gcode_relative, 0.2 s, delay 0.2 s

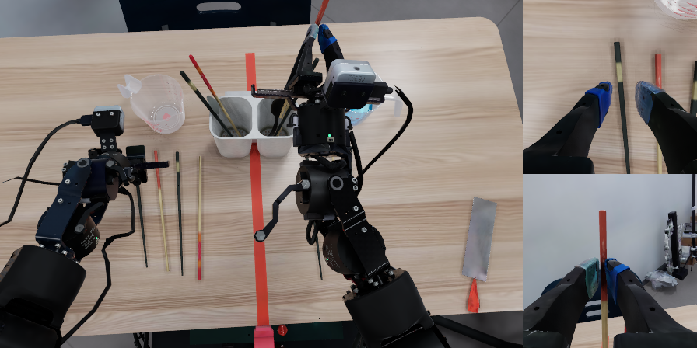R 448 -81 321, 98 -3 17, 1 -98 -22, 5. L 384 228 46, 45 3 -89, 3 -100 -2, 20. Camera 140 7 754, 28 -2 -96, -5 -100 1

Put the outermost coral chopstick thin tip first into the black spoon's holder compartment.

T1 G91 G1 X0.6 Y2.6 Z-0.6 A-0.2 B-0.8 C0.4 S0.0
T2 G91 G1 X-2.5 Y1.9 Z-4.7 A-0.5 B0.8 C2.6 S21.4
